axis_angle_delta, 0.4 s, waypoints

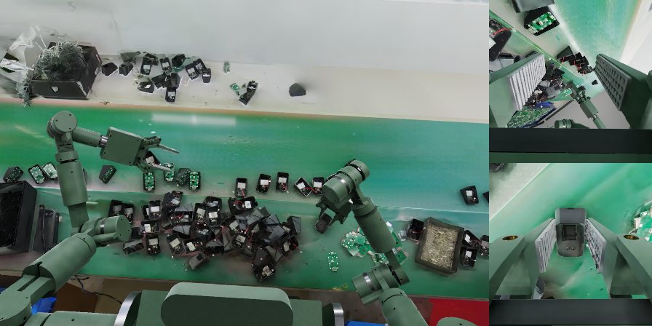R 425 -292 37, -1 2 -100, -58 -82 -1, 33. L 546 239 161, 9 -79 -60, 76 -33 55, 57. Camera 2 -18 1183, 47 1 -88, 6 -100 1

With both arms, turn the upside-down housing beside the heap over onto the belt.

right position: 0.0 0.0 5.2; rotation: 0.15 -0.99 -0.06 0.3; gripper: 0.0
left position: -4.5 -9.8 4.3; rotation: -0.98 -0.09 -0.19 23.7; gripper: 5.8
